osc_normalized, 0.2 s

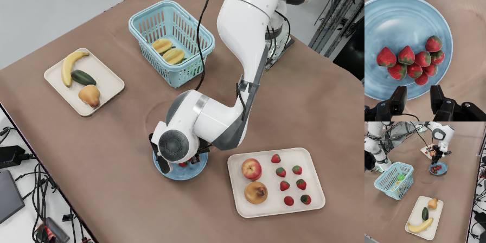R 567 156 82, -37 -21 -91, -30 -89 33, 35. Camera 839 410 966, -31 -34 -89, -74 67 0

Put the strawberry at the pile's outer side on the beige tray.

[-0.022, -0.007, -0.044, -0.008, -0.017, -0.002, -0.12]
